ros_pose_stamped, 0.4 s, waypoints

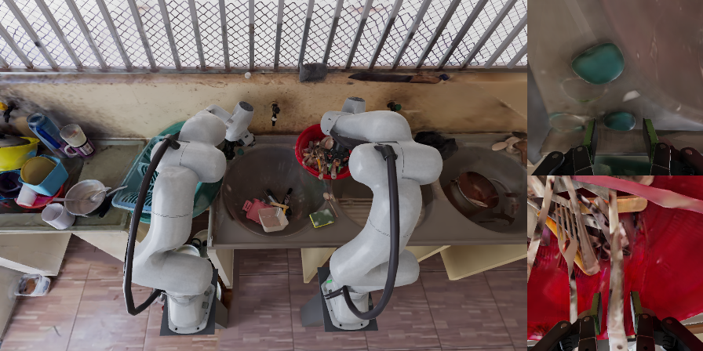R 503 -318 99, -35 9 -93, -28 -96 1, 36. L 643 200 17, -7 34 -94, -99 -17 2, 56. Camera -194 43 1217, 51 -2 -86, -2 -100 2
right_pose: {position: {x: 0.5030, y: -0.3184, z: 0.0994}, orientation: {x: -0.973, y: 0.138, z: 0.184, w: 0.022}}
right_gripper: {position: 0.0363}
left_pose: {position: {x: 0.6431, y: 0.2001, z: 0.0174}, orientation: {x: -0.752, y: 0.635, z: 0.139, w: 0.107}}
left_gripper: {position: 0.0555}

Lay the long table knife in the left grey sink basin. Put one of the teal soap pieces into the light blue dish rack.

right_pose: {position: {x: 0.4993, y: -0.3161, z: 0.0917}, orientation: {x: -0.977, y: 0.131, z: 0.169, w: 0.024}}
right_gripper: {position: 0.0362}
left_pose: {position: {x: 0.6415, y: 0.2021, z: 0.0101}, orientation: {x: -0.756, y: 0.633, z: 0.130, w: 0.106}}
left_gripper: {position: 0.0552}
